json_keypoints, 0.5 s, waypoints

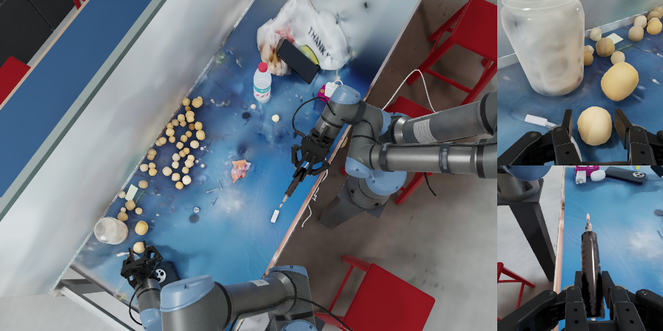R 231 -156 152, 2 76 -65, 100 -3 0, 24. L 590 316 25, 70 -43 -57, -52 -85 0, 48. Camera 199 181 1413, 15 -22 -96, -86 -51 -2
{"right": {"points": [228.4, -247.2, 230.0, 209.2, -155.6, 151.8, 252.9, -156.9, 151.7]}, "left": {"points": [506.4, 367.2, 93.8, 572.2, 286.7, 24.9, 607.9, 344.6, 25.0]}}

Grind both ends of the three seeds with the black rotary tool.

{"right": {"points": [228.0, -246.9, 229.8, 220.4, -155.6, 151.7, 240.6, -156.1, 151.7]}, "left": {"points": [502.6, 368.4, 108.9, 568.6, 288.0, 40.3, 604.1, 345.5, 40.3]}}
